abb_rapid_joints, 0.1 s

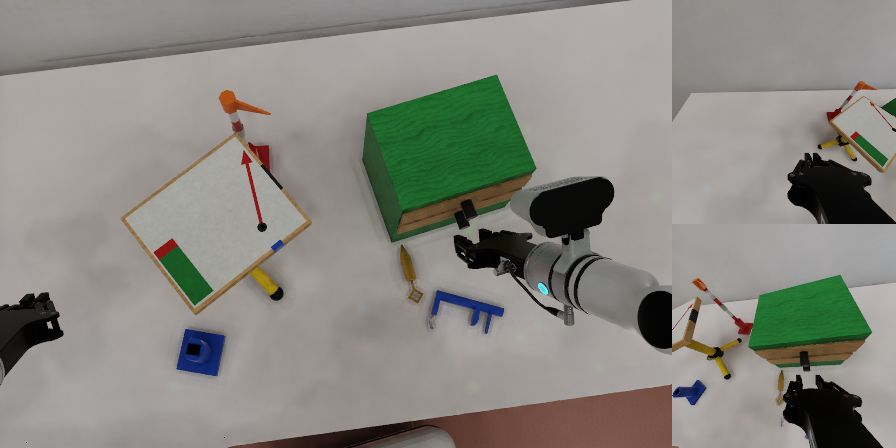R joints 63 67 -24 111 -25 -39 -17, 333 -205 89, 48 25 -84, 7 -97 -25, 30. L joints -17 -44 125 130 -47 -49 -61, 343 290 232, 53 -9 -85, -14 -99 1, 8. Camera 171 13 935, 25 -6 -97, -23 -97 0
T_ROB_R: MoveAbsJ [63.2,66.8,-23.7,110.7,-25.4,-39.0,-16.8], vmax, fine, tool0;
T_ROB_R: g_MoveTo 29.8;
T_ROB_L: MoveAbsJ [-17.2,-44.2,124.7,129.5,-47.2,-49.1,-61.0], vmax, fine, tool0;
T_ROB_L: g_MoveTo 7.8;

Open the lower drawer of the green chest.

T_ROB_R: MoveAbsJ [63.8,67.7,-23.0,108.0,-25.0,-36.9,-16.1], vmax, fine, tool0;
T_ROB_R: g_MoveTo 30.9;
T_ROB_L: g_MoveTo 6.5;
